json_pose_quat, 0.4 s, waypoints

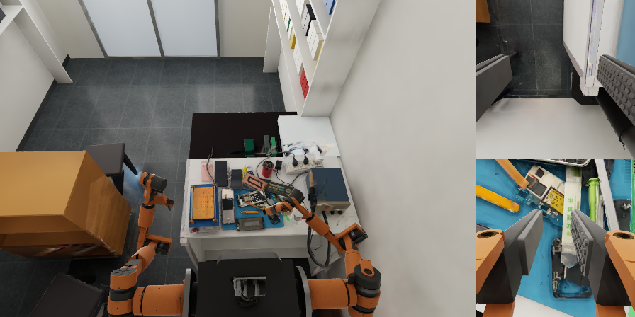R 485 -172 39, 34 14 -93, 38 -93 0, 26. L 456 392 161, 1 0 -100, -1 -100 0, 72. Camera -88 42 1437, 55 -3 -83, -4 -100 2
{"right": {"position": [0.485, -0.172, 0.039], "rotation": [0.036, -0.964, -0.190, -0.185], "gripper": 0.026}, "left": {"position": [0.456, 0.392, 0.161], "rotation": [0.001, -1.000, 0.005, -0.003], "gripper": 0.072}}

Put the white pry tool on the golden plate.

{"right": {"position": [0.487, -0.176, 0.041], "rotation": [0.035, -0.964, -0.191, -0.184], "gripper": 0.028}}
